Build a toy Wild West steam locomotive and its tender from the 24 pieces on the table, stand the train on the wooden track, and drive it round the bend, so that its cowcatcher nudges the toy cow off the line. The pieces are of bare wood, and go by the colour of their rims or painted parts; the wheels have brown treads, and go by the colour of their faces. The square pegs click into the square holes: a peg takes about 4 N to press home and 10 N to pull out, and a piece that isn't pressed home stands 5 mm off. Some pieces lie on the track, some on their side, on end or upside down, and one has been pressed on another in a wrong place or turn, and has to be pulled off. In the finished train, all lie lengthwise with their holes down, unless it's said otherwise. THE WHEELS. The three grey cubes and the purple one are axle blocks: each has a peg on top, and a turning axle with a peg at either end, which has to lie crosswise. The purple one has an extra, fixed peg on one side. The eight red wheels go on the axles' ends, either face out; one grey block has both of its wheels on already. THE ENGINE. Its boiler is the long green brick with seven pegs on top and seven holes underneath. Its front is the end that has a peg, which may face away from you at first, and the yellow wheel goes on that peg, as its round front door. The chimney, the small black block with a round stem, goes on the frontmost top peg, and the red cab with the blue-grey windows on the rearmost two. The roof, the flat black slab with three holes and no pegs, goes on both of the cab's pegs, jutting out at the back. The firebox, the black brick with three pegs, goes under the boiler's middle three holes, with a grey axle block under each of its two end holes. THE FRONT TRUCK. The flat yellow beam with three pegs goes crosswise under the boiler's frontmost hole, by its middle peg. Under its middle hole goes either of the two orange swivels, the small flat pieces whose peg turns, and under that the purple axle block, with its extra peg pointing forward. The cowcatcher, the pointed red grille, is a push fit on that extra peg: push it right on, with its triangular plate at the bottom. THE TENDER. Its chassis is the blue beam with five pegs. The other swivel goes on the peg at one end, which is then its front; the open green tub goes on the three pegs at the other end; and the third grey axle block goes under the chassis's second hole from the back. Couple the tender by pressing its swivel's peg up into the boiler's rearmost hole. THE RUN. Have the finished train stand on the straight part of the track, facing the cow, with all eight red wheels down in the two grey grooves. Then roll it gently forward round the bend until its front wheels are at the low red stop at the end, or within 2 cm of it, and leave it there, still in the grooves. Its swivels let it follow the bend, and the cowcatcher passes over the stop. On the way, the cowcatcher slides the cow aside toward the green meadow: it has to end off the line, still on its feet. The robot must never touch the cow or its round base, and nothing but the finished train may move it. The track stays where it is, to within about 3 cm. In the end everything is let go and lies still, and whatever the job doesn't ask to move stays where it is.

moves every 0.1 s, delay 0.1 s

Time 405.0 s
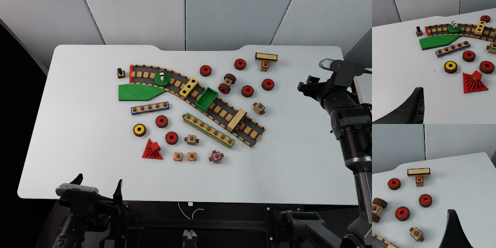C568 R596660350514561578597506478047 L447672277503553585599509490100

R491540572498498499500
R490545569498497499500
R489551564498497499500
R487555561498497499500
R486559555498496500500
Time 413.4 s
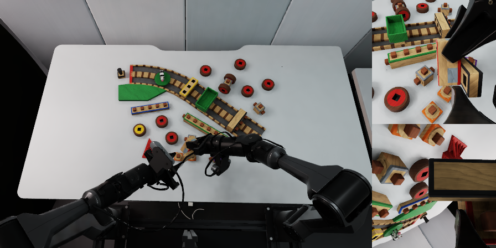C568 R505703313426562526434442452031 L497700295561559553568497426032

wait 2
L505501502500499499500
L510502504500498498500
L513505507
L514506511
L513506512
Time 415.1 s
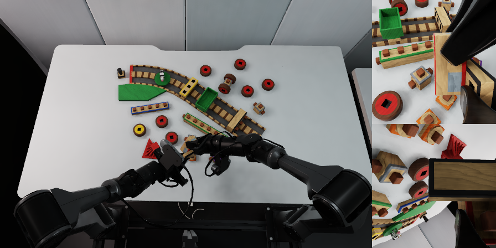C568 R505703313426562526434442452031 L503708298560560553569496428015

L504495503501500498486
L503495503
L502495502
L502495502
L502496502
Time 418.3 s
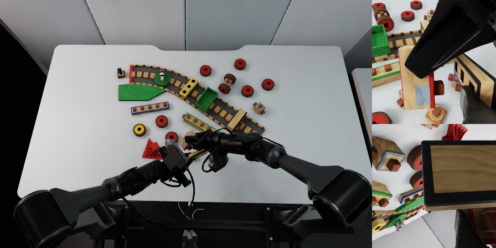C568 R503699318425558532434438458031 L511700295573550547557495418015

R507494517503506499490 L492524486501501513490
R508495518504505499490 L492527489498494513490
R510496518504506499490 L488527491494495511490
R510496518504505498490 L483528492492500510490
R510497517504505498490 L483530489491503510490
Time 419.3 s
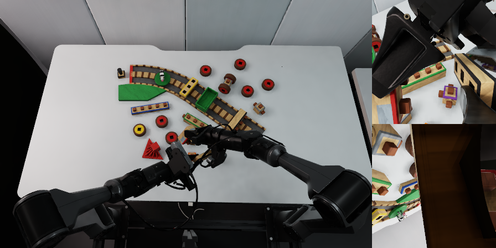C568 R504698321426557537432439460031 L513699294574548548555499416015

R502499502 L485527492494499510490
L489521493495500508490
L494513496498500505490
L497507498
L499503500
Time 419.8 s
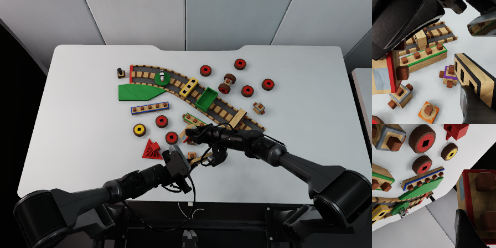C568 R505697322427557538432439459031 L509705292569556546555501416015

hold
hold
hold
hold
R498499500
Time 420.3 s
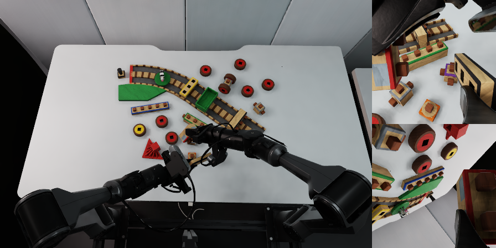C568 R505697322427557538432439460031 L509705292568557546555501417015

R497497502
R495491509497502501490
R492484516494505502490
R506496517480516506490
R520513514467525509490
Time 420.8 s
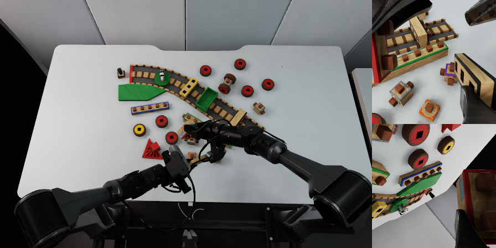C568 R504693325427556538432434468031 L509705292568557546555501417015

R531525510459532511490
R534529506457533513490
R534530501457534514490
R533529499458534514490
R531527497458535515490
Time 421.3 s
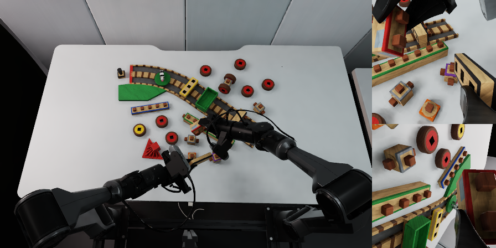C568 R518701329434564539445423532031 L509705292568557546555501417015

R531525496459536516490
R530524494460536517490
R530524493460537517490
R528522492461538518490
R527521491461538518490
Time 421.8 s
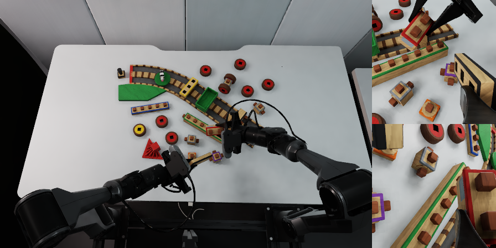C568 R534712328439570537501453588031 L509705292568557546555501417015

R526521490463538518490
R525520489464538518490
R519522490472530515490
R513524492479522511490
R506520494488511506490
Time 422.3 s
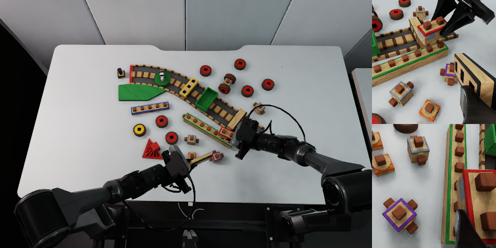C568 R544720324441572537551497586031 L509705292569557546555501417015

R501516495493505503490
R498510496496501502490
R497506496
R497504496
R497504496
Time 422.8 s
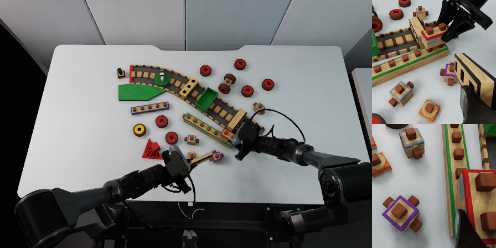C568 R545723323442572537556503583031 L509705292569557546555501417015

R498504496
R498504496
R498503497
R499502498
hold
hold
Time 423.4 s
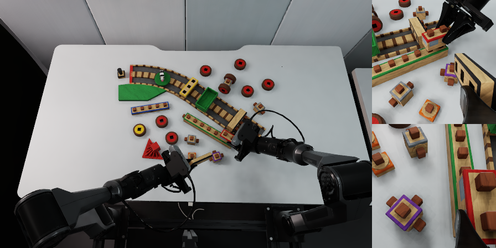C568 R545724322441572536555505583031 L509705292569557546555501417015

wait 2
R500500501500499499490
R499501502501498498490
R499501502
R499500503
R499500504
R499500504
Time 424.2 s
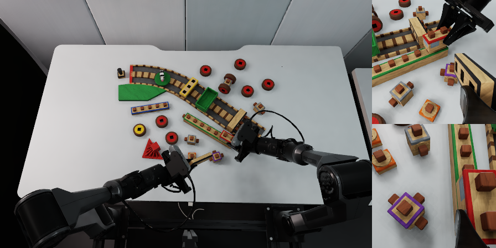C568 R545725322441573534554505584031 L509705292569557546555501417015

R499500504
R500500504
R500501504
R500501503
R500501503
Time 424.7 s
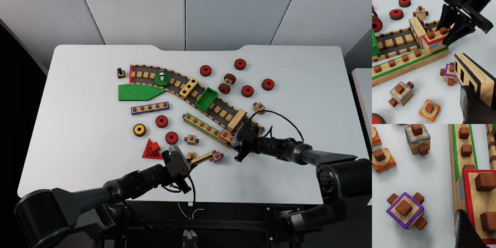C568 R544725322441573535554504584031 L509705292569557546555501417015

R500500503
R499501503
R499501504
R498502504
R498503503
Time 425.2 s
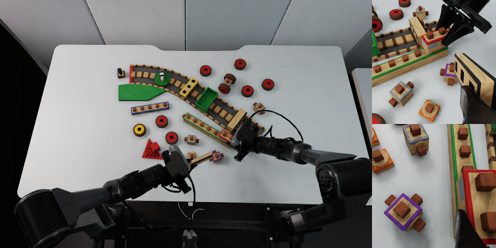C568 R544725323441572535554503584031 L509705292569557546555501417015

R499503502
R500502501
hold
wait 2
R500504501
R501507500
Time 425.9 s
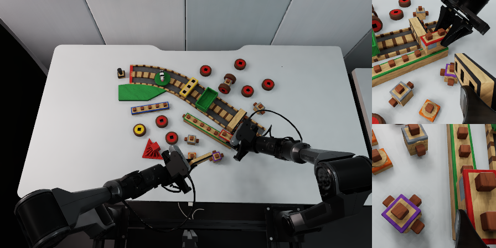C568 R544726323441573535554503584031 L509705292569557546555501417015

R510518494497500494490
R519530488494501489490
R529540481490501483490
R538548474488501478490
R536544474488501479490
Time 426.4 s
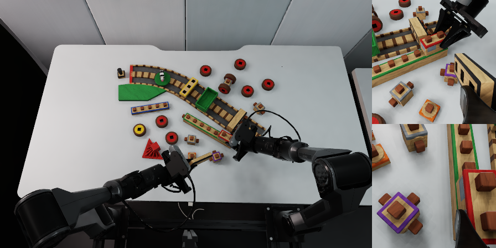C568 R544728324442573535554502584031 L509705292569557546555501417015

R534540477490500480490
R518520489495501490490
R502500499500501500490
R499499500500501502490
R497498499500500503490
R498499499
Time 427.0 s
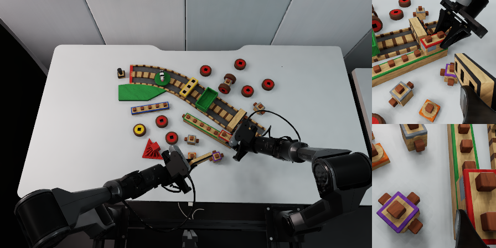C568 R544728324442573535554502584031 L509705292569557546555501417015

R498499499
R498499499
R498499499
R498499499
R499499499
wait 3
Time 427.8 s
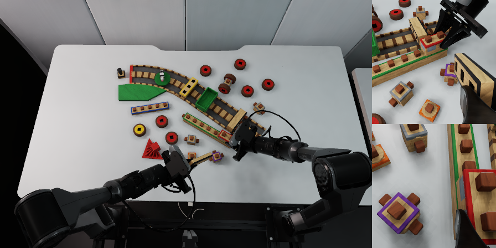C568 R544728324441573535554503584031 L509705292569557546555501417015

hold
hold
hold
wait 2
R500500500500500500524
R500500500500500500524 L500500500500499501490
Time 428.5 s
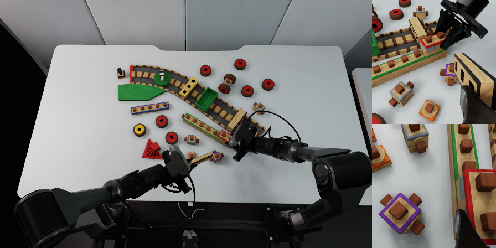C568 R544728323441572535554503584038 L509705292569557546555501417015

R501500500500500500516 L501498498
R502501500 L502496497500500502490
R502502499 L504494494
R501502498 L505490492
R502499497499500500500 L507487491498499499490
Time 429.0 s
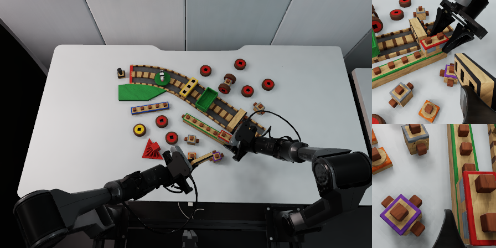C568 R544728323440572535554504584054 L510704291567557546555502417015

R503496496 L508486492497498497490
R511485492499500501500 L506489498495495494490
R517476488 L504492504493492492490
R529458496501509503500 L502495507491491491490
R537445505504517505500 L503496509491490490490
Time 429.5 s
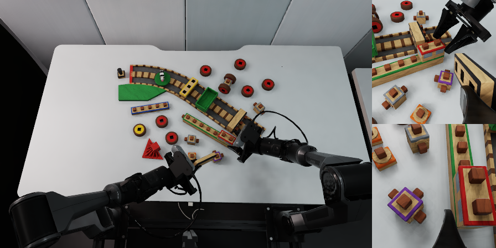C568 R549720321440571536555504583054 L513700291568556547561492421015

R535434521511525507493 L503498510491490491490
R529429533517529508493 L502499511491490491490
R528426535520531509500 L501499512490489491490
R530423534520534511500 L500499513490489490490
R535421529516537517500 L500499513491489490490
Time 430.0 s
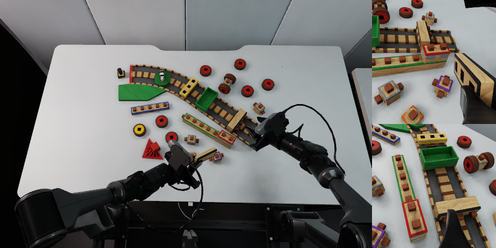C568 R562692330454553572583495556047 L514700295567555549570475433015

R539421525513540522500 L500499513491489490490
R539435517503541530500 L500499512491490490490
R537450511496540535500 L500499512491490490490
R525474502485536539500 L499499512491490490490
R512490497478531541500 L499499512492490490490
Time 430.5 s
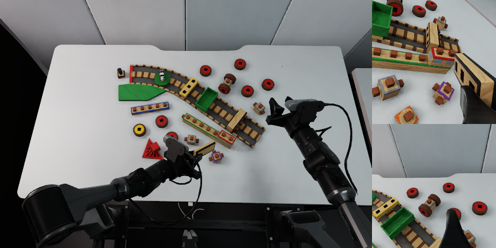C568 R574670335482536591597524510047 L514699300566554552574460447015

R489507489470522541500 L499500512492490490490
R471516483466515542500 L499500513492490489490
R450524477461507539500 L498499513492490489490
R436527474458502537500 L498499513492490489490
R425529472455497533500 L498499513492491489490
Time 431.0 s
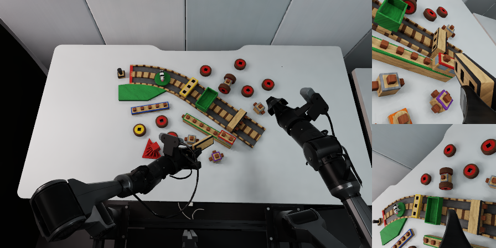C568 R563673330475564572560569459047 L513699306566552555574443465015

R418529472453494531500 L498500513492491489490
R416528475454492528500 L497500513492491489490
R415526478456490526500 L498499512492491489490
R426533483465492520500 L498500511492492489490
R438540486473493516500 L498500510493492490490
